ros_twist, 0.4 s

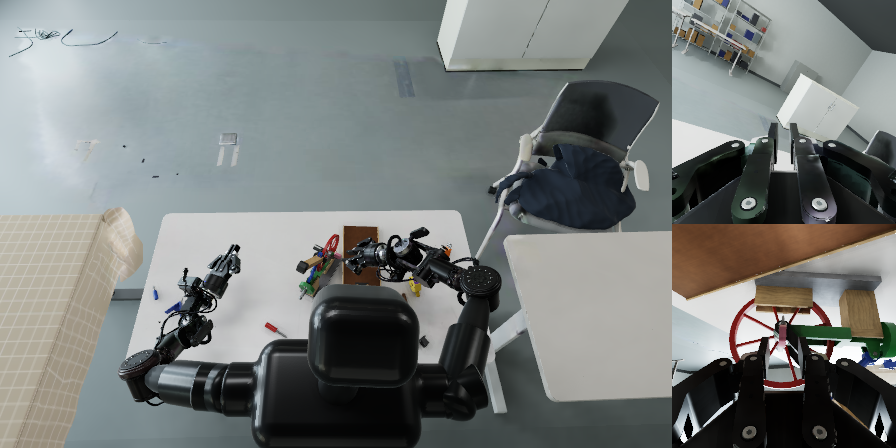R 466 -40 135, 32 61 -72, -90 43 -4, 30. L 469 334 171, 95 -31 0, -27 -83 50, 13. Camera -134 13 1267, 54 -1 -84, 1 -100 2

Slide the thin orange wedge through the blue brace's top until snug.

right_twist: {linear: {x: -0.094, y: -0.085, z: 0.025}, angular: {x: -0.54, y: -0.73, z: 0.69}}
right_gripper: {position: 0.031}
left_twist: {linear: {x: 0.000, y: 0.000, z: 0.000}, angular: {x: 0.00, y: 0.00, z: 0.00}}
left_gripper: {position: 0.013}
